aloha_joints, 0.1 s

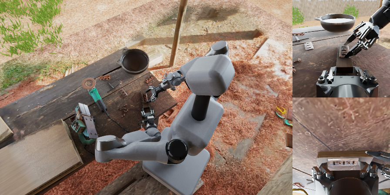R joints -143 -11 87 134 -96 24 -16, 401 -119 30, 52 47 -71, -67 74 -1, 83. L joints 151 57 -67 -133 -71 -24 -56, 355 -62 12, 63 -67 -40, -73 -68 0, 46. Camera 2 469 1228, 28 -43 -86, -83 -56 1
[2.642, 0.995, -1.173, -2.323, -1.232, -0.424, -0.974, 0.53, -2.493, -0.200, 1.514, 2.339, -1.679, 0.422, -0.284, 0.94]

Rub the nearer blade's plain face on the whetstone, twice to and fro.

[2.642, 0.995, -1.173, -2.323, -1.232, -0.424, -0.974, 0.01, -2.501, -0.211, 1.511, 2.366, -1.667, 0.416, -0.312, 0.87]
